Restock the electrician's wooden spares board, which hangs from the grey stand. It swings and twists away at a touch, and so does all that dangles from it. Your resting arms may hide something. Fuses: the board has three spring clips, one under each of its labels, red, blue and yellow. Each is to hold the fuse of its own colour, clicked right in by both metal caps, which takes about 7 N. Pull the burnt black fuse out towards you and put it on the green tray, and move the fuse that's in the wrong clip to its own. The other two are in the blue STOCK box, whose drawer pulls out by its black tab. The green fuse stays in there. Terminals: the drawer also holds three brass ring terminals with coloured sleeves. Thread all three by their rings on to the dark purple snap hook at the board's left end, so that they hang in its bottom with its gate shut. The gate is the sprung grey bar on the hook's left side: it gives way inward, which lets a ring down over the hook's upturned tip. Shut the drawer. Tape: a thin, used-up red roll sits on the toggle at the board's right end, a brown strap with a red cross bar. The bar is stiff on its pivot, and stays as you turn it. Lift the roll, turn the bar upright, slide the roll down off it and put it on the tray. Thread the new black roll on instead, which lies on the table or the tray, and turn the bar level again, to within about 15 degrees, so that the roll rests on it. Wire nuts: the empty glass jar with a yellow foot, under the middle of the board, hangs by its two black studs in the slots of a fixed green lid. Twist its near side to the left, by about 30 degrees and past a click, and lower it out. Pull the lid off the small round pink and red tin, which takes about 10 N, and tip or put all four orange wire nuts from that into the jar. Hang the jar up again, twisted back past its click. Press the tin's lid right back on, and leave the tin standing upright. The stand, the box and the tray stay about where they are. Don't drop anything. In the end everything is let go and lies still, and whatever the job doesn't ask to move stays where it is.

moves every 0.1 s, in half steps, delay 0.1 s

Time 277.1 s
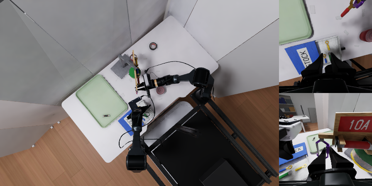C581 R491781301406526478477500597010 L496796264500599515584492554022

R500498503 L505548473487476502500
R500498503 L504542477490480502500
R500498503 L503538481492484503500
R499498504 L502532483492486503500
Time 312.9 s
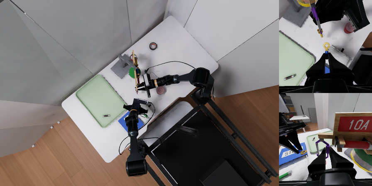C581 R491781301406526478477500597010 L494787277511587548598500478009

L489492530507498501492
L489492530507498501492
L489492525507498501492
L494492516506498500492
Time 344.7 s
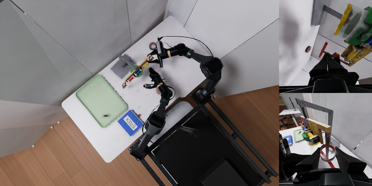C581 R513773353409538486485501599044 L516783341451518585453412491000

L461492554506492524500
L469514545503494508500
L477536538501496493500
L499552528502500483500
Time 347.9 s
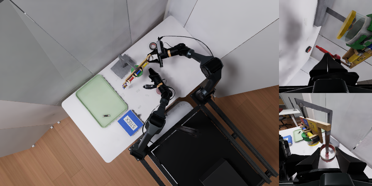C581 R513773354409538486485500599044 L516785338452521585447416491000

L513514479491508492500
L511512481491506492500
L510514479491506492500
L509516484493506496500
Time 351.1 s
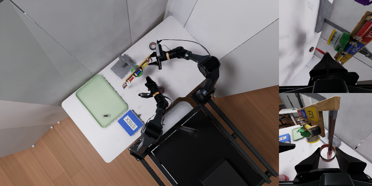C581 R512782352409539488487501599044 L509779320458528586444417500000

R502548507501510496490 L453462451503496500500
R502552507500510494490 L451462444
R503558505500512494490 L445462436501498498500
R505546504500510494490 L460472457
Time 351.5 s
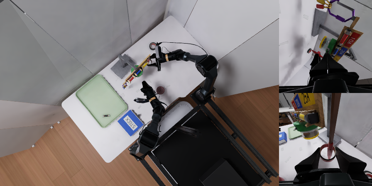C581 R512788352409540491490501600044 L503774312457527586445417499000

R505544504501510496490 L460472457
R503548505501510496490 L457470452500500500500
R505556504501512493490 L448464441499500502500
R505548504500510494490 L459472456
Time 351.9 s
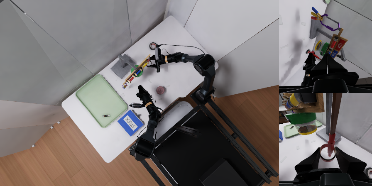C581 R512795352409541495495501600044 L495769302458528586444417499000

R505546504500510494490 L459472453
R503546503500510497490 L455470448
R503550500498512499490 L446466440
R503540500498510499490 L457474455
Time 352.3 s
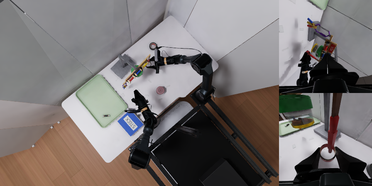C581 R512802352410543500500501600044 L488764293458528586444417499000

R512526486500512500490 L457476455
R520516475502516501490 L454474449497498503500
R526514467503518500490 L446470440
R521506476504516501490 L457476452
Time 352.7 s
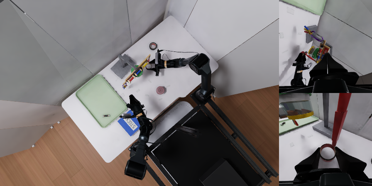C581 R515807348410544506507502600044 L481759285457527586444417499000

R526494467504516501490 L457478449
R534490455504518501490 L455474445
R543490442503520500490 L448470438
R534490458503514500490 L461480453
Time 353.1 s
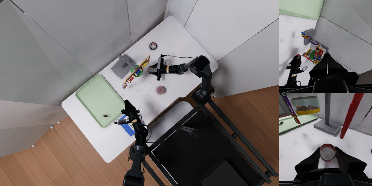C581 R520807340412545514516501599044 L474754276457527586444417498000

R515488452504510501490 L480490477
R500486439503508503490 L494494495
R495488424502506501490 L497494500501498498500
R501490450 L496492502
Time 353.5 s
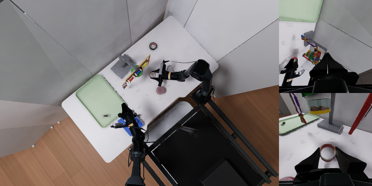C581 R520805330412545517519500598044 L472753273457528586445417499000

R487490457503502500490 L496490502
R470488452503498500490 L496490502
R458488439503494500490 L496490502
R463490454 L494490500
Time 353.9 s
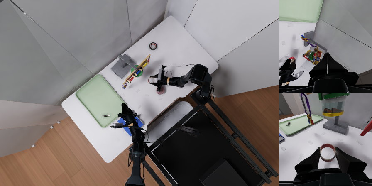C581 R516804320412544515517500599044 L472753273457528586444417499000

R463496454501496498490 L494490500
R460500446500494497490 L494490500
R455504436501492496490 L494490500
R467510450500494494490 L494490500
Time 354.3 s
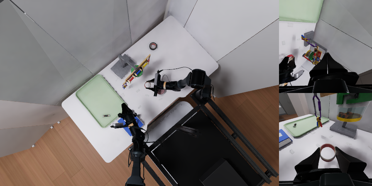C581 R509803310411544511512500599044 L472753273457528586444417499000

R464512453500494494490 L496492502
R456510451501494496490 L496490502
R447506443501492496490 L496492502
R459506456501494496490 L496494502
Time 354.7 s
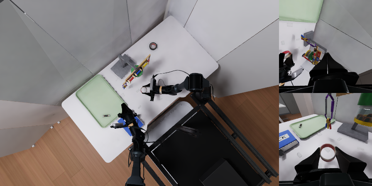C581 R501803301411544507508500600044 L472752273457528586444417498000

R455508460501496496490 L497496500
R448510460501494496490 L499496502
R437510450501492496490 L499496502
R452510464501494496490 L499496502
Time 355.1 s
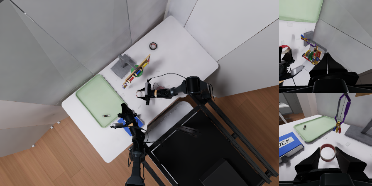C581 R494803294410544504504500600044 L472752273457528586444417498000

R451510462501494496490 L499496502
R445510460501494496490 L499496502
R436510455501492496490 L499496502
R451510465501494496490
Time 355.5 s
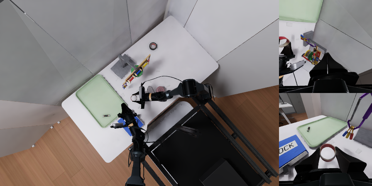C581 R484803287410544500500500600044 L472752273457527586444417498000

R448512468501494496490
R441512467501492496490
R429512462501492496490
R450510472503494497490
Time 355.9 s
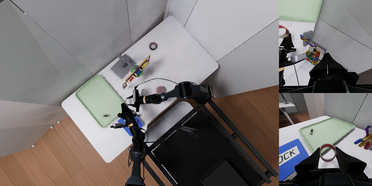C581 R472804280411545496495501600044 L471752273456527586444417498000

R448512481503494497490
R435516489504494495490
R423516494504494495490
R419516498504494495490
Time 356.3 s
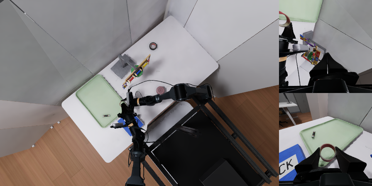C581 R461806276411545492492500600044 L471752273456527586444417497000

R419518498504494495490
R422518501504496495490
R432524502502498494490
R446526504
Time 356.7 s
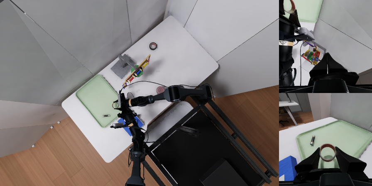C581 R447809274412546490488499599044 L471752273456527586444417497000

R458528506
R467524508
R478524510
R485522511
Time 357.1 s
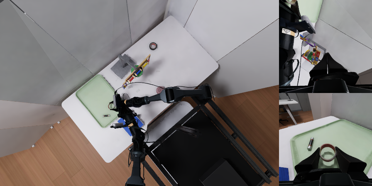C581 R441813273412547490489500599044 L471752273456527586444417497000

R491520511498500499490
R492518509
R494516510
R495504506
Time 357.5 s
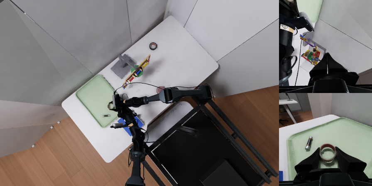C581 R440816273412547489489501599044 L471752273456527586444417497000

R497494503502498501490
R499490504
R499492507
R498492509
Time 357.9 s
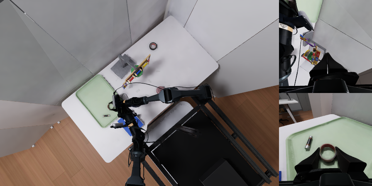C581 R440816272412547489488501599044 L471752273456527586444417497000

R498494511
R498492511
R496492510
R498494511
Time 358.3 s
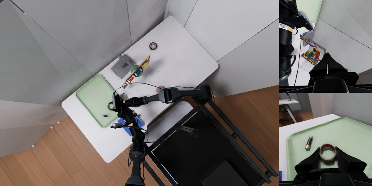C581 R440816272412547489487501599044 L471752273456527586444417497000

R498492511
R498492511
R498494511
R498492511
R498492511
R498494511
R499490510501502498528
R502488510500502497528
R516462512501502498523
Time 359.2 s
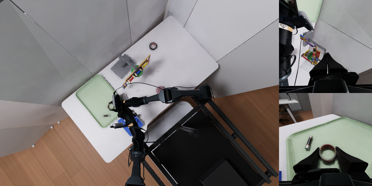C581 R440817273412547489488500599057 L471752273456527586444417497000

R530436511500502503505
R535424509
R550438509499504507500
R567458508498504506500
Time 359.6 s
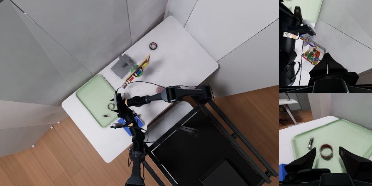C581 R446808274412547490489500599070 L471752273456527586444417497000

R581476507497504503500
R563484504
R562482509499504504500
R568480514500504506500
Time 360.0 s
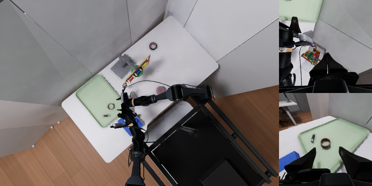C581 R457806276412547492492502600070 L471752273456527586444417497000

R579480516500504506500
R560482513
R557484523500504503500
R562484533503504503500
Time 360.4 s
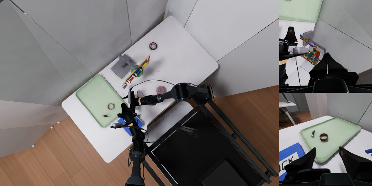C581 R469805278411546494494502600070 L471752273456527586444417497000

R571486543503506503500
R556488539503506503500
R554488545500508503500
R559488551500508503500
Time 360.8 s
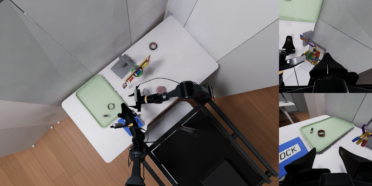C581 R480803283411546497497500600070 L471752273456527586444417497000

R568490556500508503500
R554492547502508501500
R553492546500506500500
R560490550500508500500
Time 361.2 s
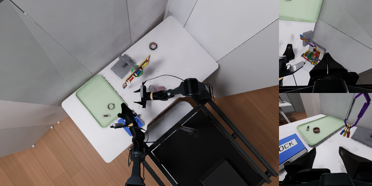C581 R490803291411546501501500600070 L471752273456527586444417497000

R569492558500508500500
R554494545500506503500
R550494546500506503500
R553492555502506501500
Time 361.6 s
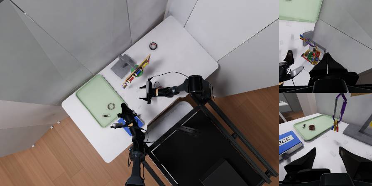C581 R499802298412547504505500600070 L471752273456527586444417497000

R561492564500506500500
R549494551
R544496549500504500500 L518510521
R546496556500504500500 L536518544502500501500
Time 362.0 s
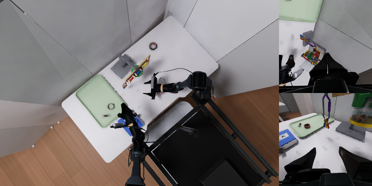C581 R508802307412547507509501600070 L472751274456526586444417497000

R551496566501504498500 L546522559
R543496554 L540516548
R543498554500504500500 L540518548504502501500
R546498559 L545520552
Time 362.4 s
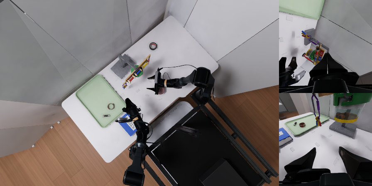C581 R514802317413548510511501599070 L479757283456527585444417497000

R551498566500504500500 L552526559
R542496552 L543520548
R539496553501502498500 L541522547
R541498562503504497500 L543526551503500500500
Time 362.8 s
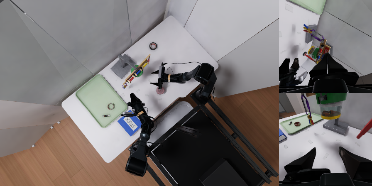C581 R521801328413548512514501599070 L486762292456527586444417497000

R546500572503504497500 L549530556501500498500
R538500557 L538524544
R532504560501502496500 L538524544
R530506569500502494500 L540526548
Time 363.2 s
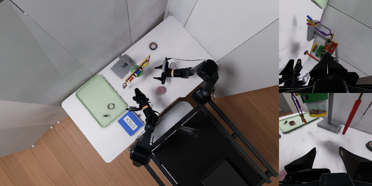C581 R527801338413548514516500599070 L493767301456527586444417497000

R532512581500504494500 L546530556
R530516563498504493500 L537524543
R521518564498502493500 L536524544
R513514573500500494500 L539526550
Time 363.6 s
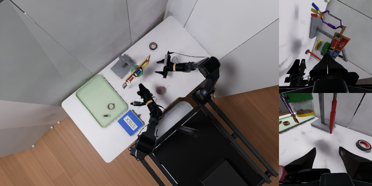C581 R530802349414549515517500598070 L500772309456527586444417497000

R511512587 L545530558
R512512569498502496500 L536524544500500503500
R506514566497502495500 L536526544497502503500
R499516571497502495500 L539528550
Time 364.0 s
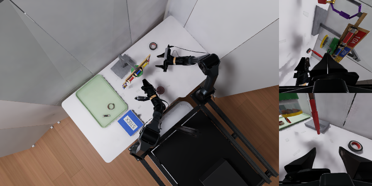C581 R531802360414549515518500598070 L505777318456527586444417497000

R494514583 L545534558497502500500
R498512570 L538528544
R498512570 L539530547
R496514574 L542532552
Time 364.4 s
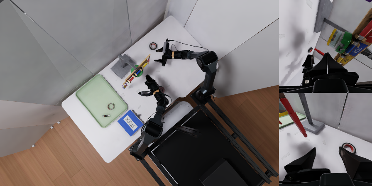C581 R528803373414549515517501598070 L512782328456527586444417497000

R494514585501502496500 L548536561
R498514570501504496500 L541530547497506500500
R500512564500504494500 L524516524
R500512558 L511502509
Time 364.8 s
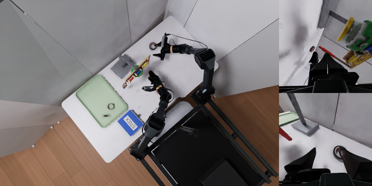C581 R526804383414549515517500599070 L517787335456527586444417497000

R501510557 L503494503499502502500
R503510551 L502494501
R504510544 L500494500
R507510538 L500494500
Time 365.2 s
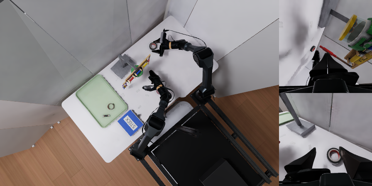C581 R524804391414549514517501599070 L517787336457527586444417498000

R506510532 L500494500
R508510531 L499492502
R508508528 L497492500500500500500
R505504518501504498500 L498494499
